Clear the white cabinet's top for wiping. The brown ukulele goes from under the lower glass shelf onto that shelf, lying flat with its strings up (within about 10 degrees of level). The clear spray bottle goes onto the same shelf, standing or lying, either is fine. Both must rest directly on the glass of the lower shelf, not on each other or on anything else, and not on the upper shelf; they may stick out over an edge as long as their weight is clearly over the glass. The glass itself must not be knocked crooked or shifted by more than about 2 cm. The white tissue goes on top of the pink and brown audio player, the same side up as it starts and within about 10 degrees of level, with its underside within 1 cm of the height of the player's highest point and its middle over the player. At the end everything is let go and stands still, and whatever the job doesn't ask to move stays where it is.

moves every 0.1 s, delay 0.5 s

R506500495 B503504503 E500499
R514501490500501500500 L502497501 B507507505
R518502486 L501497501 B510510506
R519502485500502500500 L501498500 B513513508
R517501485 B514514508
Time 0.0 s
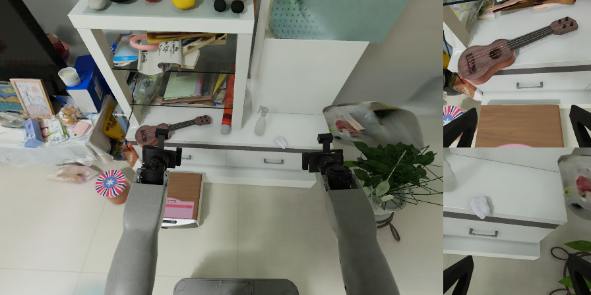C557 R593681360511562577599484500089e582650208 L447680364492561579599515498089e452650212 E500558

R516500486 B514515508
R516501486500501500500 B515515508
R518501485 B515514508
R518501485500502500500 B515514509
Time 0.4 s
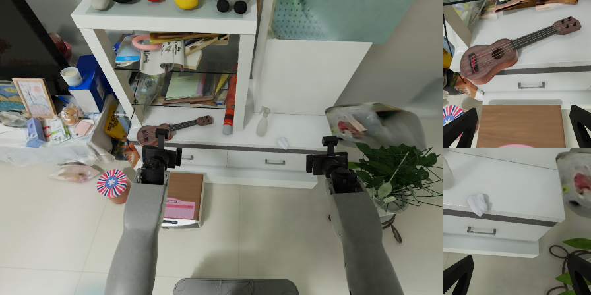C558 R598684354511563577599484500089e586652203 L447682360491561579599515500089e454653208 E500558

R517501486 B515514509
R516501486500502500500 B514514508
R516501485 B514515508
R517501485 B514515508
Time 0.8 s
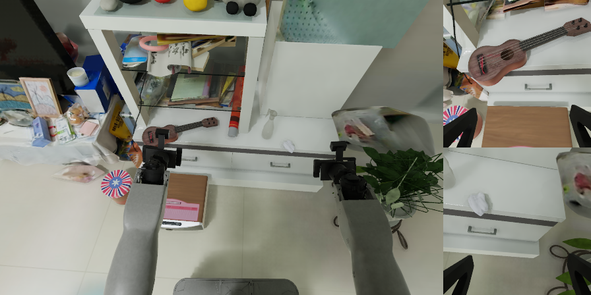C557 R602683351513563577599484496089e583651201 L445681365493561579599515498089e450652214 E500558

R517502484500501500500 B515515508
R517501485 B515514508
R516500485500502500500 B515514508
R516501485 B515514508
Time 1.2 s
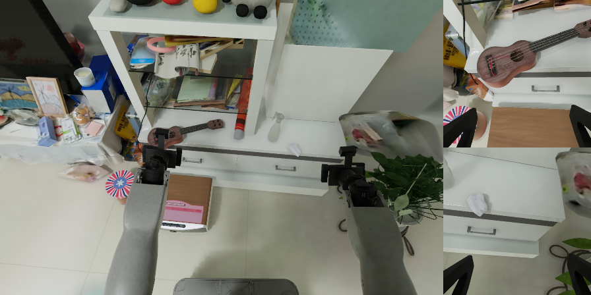C557 R606681346516563576598484493089e582648196 L444679366493561579599515497089e447650214 E500558

R517500485 B514514509
R516501485500501500500 B514514509
R517501484 B514514509
R516501485500502500500 B515514508
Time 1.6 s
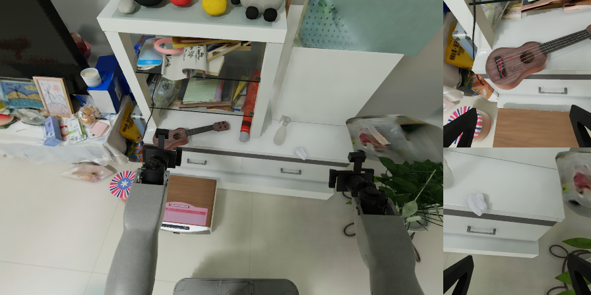C557 R612679340516563576598484493089e586644191 L444677364492561579599515498089e449648212 E500558

R516501484 B515514508
R516500484 B515515508
R515500484500501500500 B515515508
R516500484 B515515508
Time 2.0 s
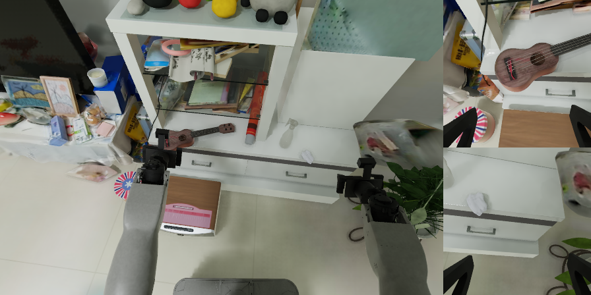C558 R618683330518563576598484491089e587648181 L445681360493561579599515497089e449652208 E500558

R515500485500501500500 B515514508
R516500485 B514514508
R516500484500502500500 B514514508
R516500484 B514514508
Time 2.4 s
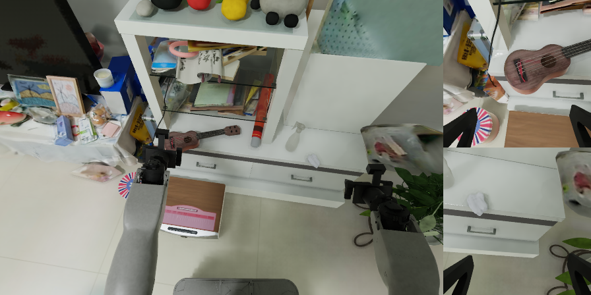C558 R628684330518563575598484490089e594646182 L448682364492561579599515499089e454652212 E500558

R515501484 B515514509
R515501484500501500500 B515514509
R515500483 B515514508
R515499484501501500500 B515514508
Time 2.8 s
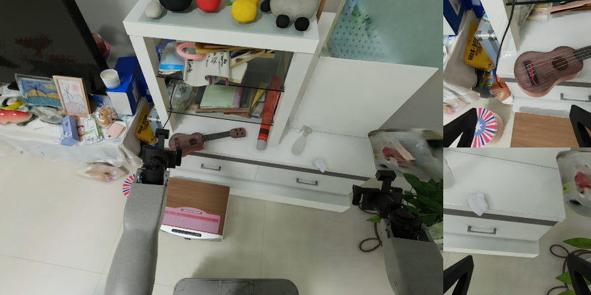C558 R628681325519563575598484488089e590642178 L443679363492561579599515499089e449649212 E500558

R515500484500501500500 B515514508
R515501483500502499500 B515515508
R515500484 B514515509
R514500484 B514515509
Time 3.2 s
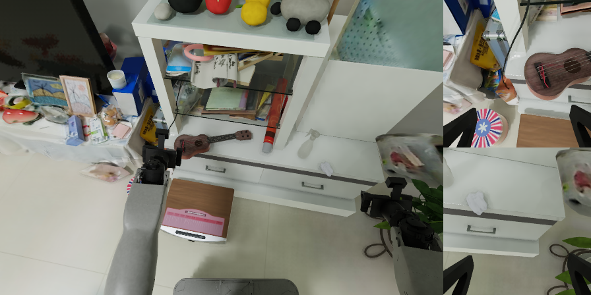C558 R638684323520563575598484488089e597643178 L447682366491561579599515500089e455652214 E500558

R515500483500501500500 B514514508
R515500483500502500500 B515514508
R515500484 B515514508
R514500484 B515514508
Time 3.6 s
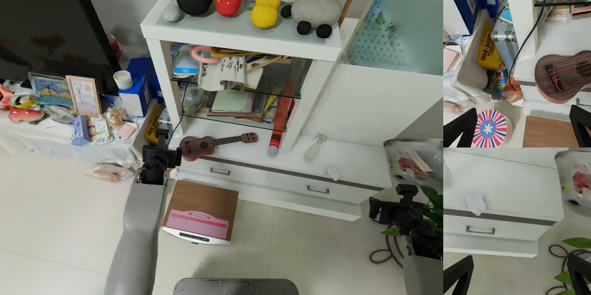C558 R639683314523563575597483484089e592640170 L444681364492561579599515498089e449651213 E500558

R513500483500501500500 B515514508
R514500482 B515514508
R514500483500502500500 B515514508
R514500484 B515514508
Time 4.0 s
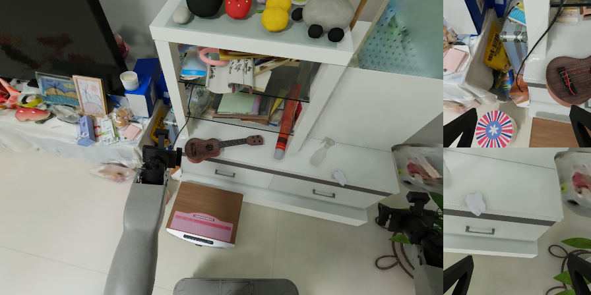C558 R648682306523563575597483484089e596637164 L446680360491561579599515499089e453651209 E500558

R514500484 B515514509
R514500482500501500500 B515514509
R514500482 B514514509
R514500483500502500500 B514514508
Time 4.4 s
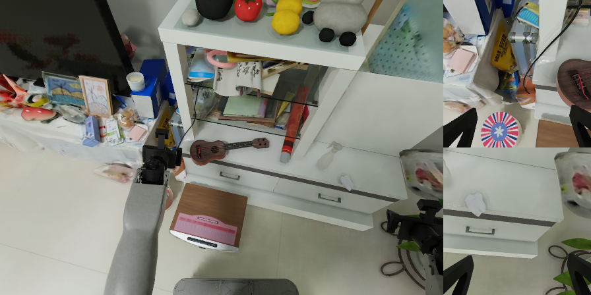C557 R647679302525563574597483481089e589633162 L441677365492561579599515498089e446648213 E500558

R513501482 B514514508
R513501482 B515514508
R508501488 B511511506
R505501494 B508507503
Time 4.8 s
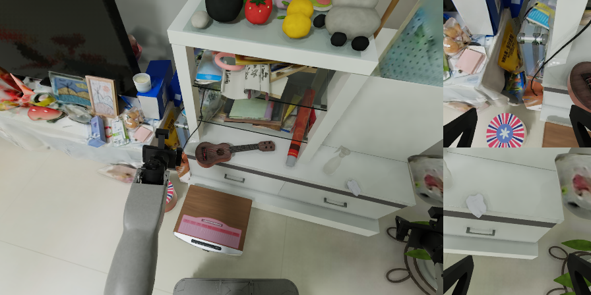C558 R653683293526562574596484479089e590635156 L442681362492561579599515498089e447652210 E500558

R502500498 B505504501
R502500498
R502500498
R502500499
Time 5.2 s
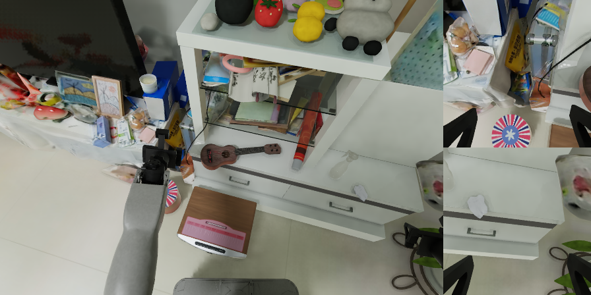C558 R659679294527562573596483478089e593630159 L444678368492561579599515498089e450649216 E500558

hold
hold
hold
hold
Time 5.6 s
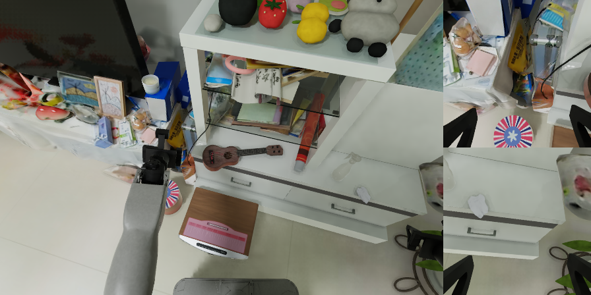C558 R663681289527562573596484478089e598631155 L448680364493561579599515498089e452650213 E500558

R499506508497497501500
R497513516495493502500
R497521530491487502495
R498521538490484502495
R502513529493488501500
R503513530493488500495
R502512523494490500495
R498520526491488502500
R503512522494491501500
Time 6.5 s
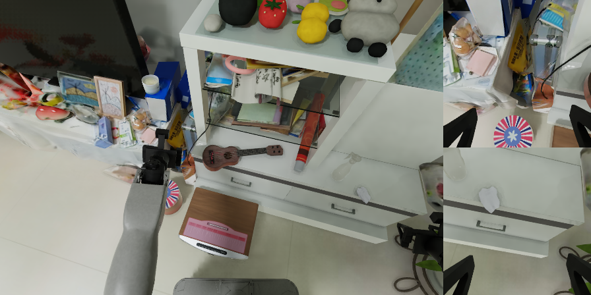C558 R659691298511572569599488496084e609631162 L448680364492561579599515498089e452650213 E500558

R503515530493488500500
R502516534492486501500
R502515525493489501500
R508505527496492499493
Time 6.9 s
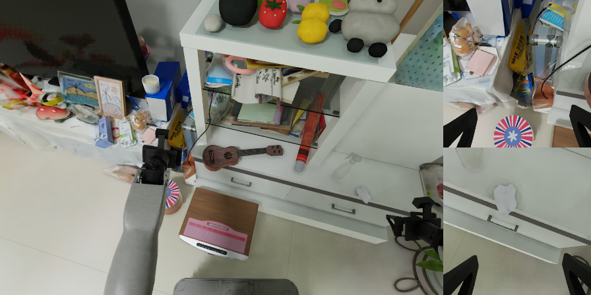C558 R658697305500577563599492510080e621629173 L448680364493561579599515498089e452650213 E500558

R506509527495490500493
R501515520493491501495
R504505521496494500500
R505498515499497499500
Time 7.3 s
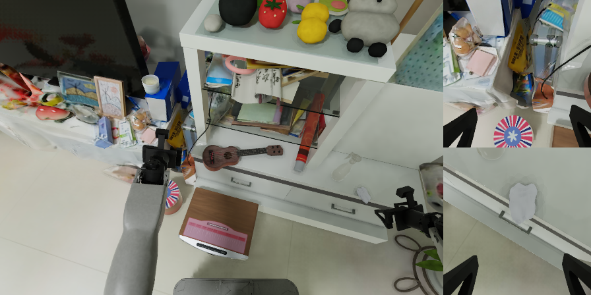C558 R656706315486584553596498528080e631628187 L448680364492561579599515498089e452650213 E500558

R505497506
R503500500
R502502498
R502501499
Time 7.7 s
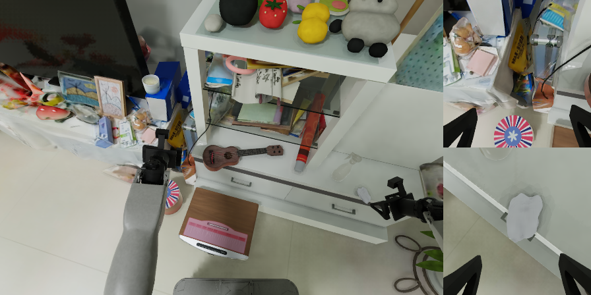C558 R656710323479587545592502539072e637626199 L448680364493561579599515498089e452650213 E500558

hold
hold
hold
R497508504500504500500
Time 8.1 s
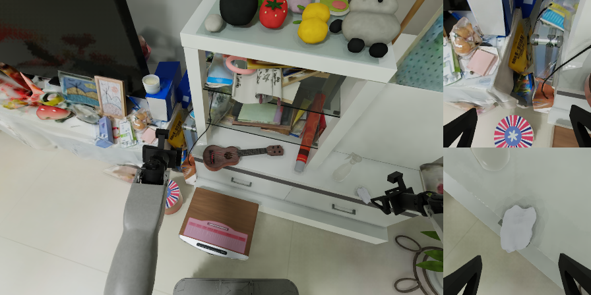C558 R657709325479587545592502540072e638626202 L448680364493561579599515498089e452650213 E500558

R495516508500508500500
R490524511500510500500
R486525515500509501500
R489522515501506501500
R494518515501503501500
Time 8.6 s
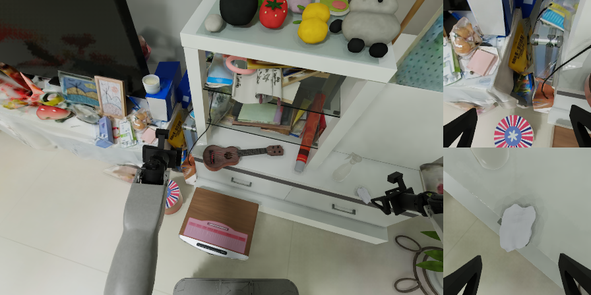C558 R658709325481587545592501538072e636627203 L448680364493561579599515498089e452650213 E500558

R497515512
R500511511
R501505509501500499495
R500502505500500499495
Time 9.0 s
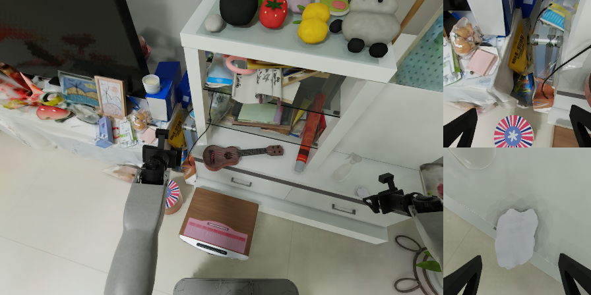C558 R654720329486587547596501527072e630632207 L448680364493561579599515498089e452650213 E500558

R500500503500500500492
R500500501500500500492
R501500501500500500492
R500499501500500500492
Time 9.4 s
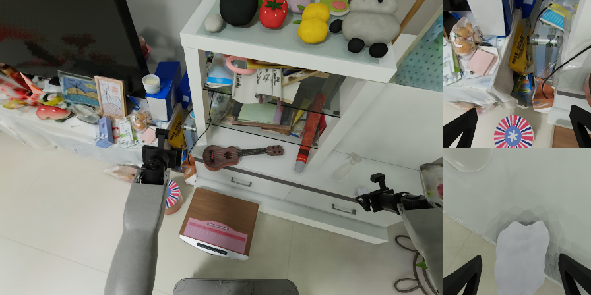C558 R654725332486587547597501526070e627634212 L448680364493561579599515498089e452650213 E500558

R500499501500500500492
R499499501500500500492
R500500501500500500492
R500500501500500500492
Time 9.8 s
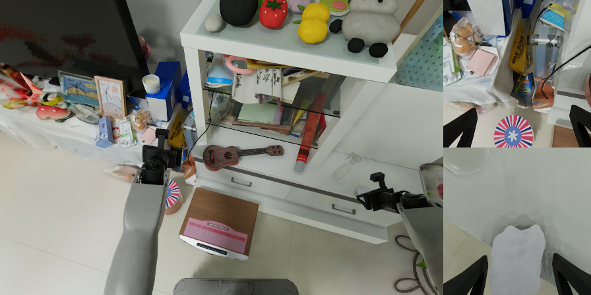C558 R654725332486587547596501526059e626634213 L448680364493561579599515498089e452650213 E500558

R499488501500500500492
R498478500500500500492
R497475501501500500492
R501479499500500500492
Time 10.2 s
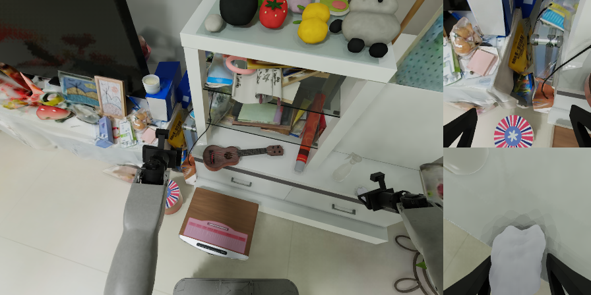C558 R654725333486587547596501526045e627634212 L448680364493561579599515498089e452650213 E500558

R500490498500500500492
R500497498500500501495
R500500498500500501506
R499501498
